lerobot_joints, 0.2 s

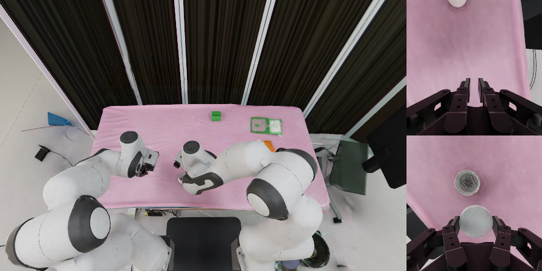R joints -3 8 44 -146 -12 151 -51, 339 57 91, 0 0 -100, 83 -56 0, 51. L joints -34 -22 47 -161 27 143 47, 359 298 138, 0 0 -100, -97 23 0, 14. Camera -104 24 1199, 54 -2 -84, -1 -100 2
{"right_j1.pos": -3.5, "right_j2.pos": 8.2, "right_j3.pos": 43.9, "right_j4.pos": -145.8, "right_j5.pos": -11.7, "right_j6.pos": 151.5, "right_j7.pos": -50.7, "right_grip.pos": 60, "left_j1.pos": -34.3, "left_j2.pos": -21.8, "left_j3.pos": 47.5, "left_j4.pos": -161.4, "left_j5.pos": 27.0, "left_j6.pos": 143.1, "left_j7.pos": 46.8, "left_grip.pos": 17}

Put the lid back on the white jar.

{"right_j1.pos": -2.2, "right_j2.pos": 9.3, "right_j3.pos": 43.7, "right_j4.pos": -144.8, "right_j5.pos": -13.6, "right_j6.pos": 150.8, "right_j7.pos": -47.5, "right_grip.pos": 13, "left_j1.pos": -33.9, "left_j2.pos": -22.0, "left_j3.pos": 48.1, "left_j4.pos": -161.3, "left_j5.pos": 27.3, "left_j6.pos": 142.9, "left_j7.pos": 47.8, "left_grip.pos": 17}
